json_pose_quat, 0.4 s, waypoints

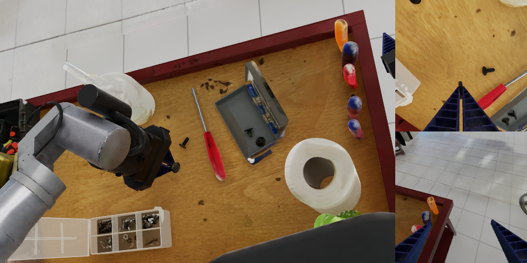R 439 -220 166, 81 12 -58, 15 -99 0, 103. L 394 278 50, 3 3 -100, 75 -67 1, 6. Camera 131 -71 860, 34 30 -89, -24 -89 -39
{"right": {"position": [0.439, -0.220, 0.166], "rotation": [0.032, -0.886, -0.068, -0.457], "gripper": 0.103}, "left": {"position": [0.394, 0.278, 0.050], "rotation": [0.006, -0.913, -0.408, -0.020], "gripper": 0.006}}

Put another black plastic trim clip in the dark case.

{"left": {"position": [0.410, 0.205, 0.055], "rotation": [0.005, -0.955, -0.290, -0.055], "gripper": 0.000}}
